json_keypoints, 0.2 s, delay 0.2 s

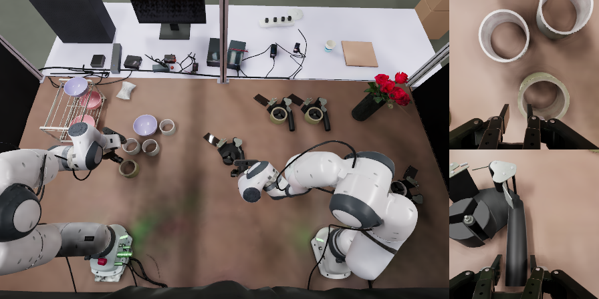R 362 -105 24, 56 1 -83, 2 -100 0, 42. L 377 547 97, -1 1 -100, -45 -89 0, 28. Camera 3 3 1182, 38 -1 -92, 1 -100 1
{"right": {"points": [295.3, -106.2, 123.9, 361.8, -73.5, 24.5, 363.1, -135.7, 24.4]}, "left": {"points": [377.8, 546.5, 217.2, 366.4, 526.0, 97.1, 388.1, 568.7, 97.3]}}

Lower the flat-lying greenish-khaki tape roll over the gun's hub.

{"right": {"points": [295.3, -106.3, 124.0, 361.8, -73.5, 24.6, 363.0, -135.9, 24.4]}, "left": {"points": [378.7, 545.7, 192.8, 367.3, 525.4, 72.7, 388.9, 567.8, 72.9]}}
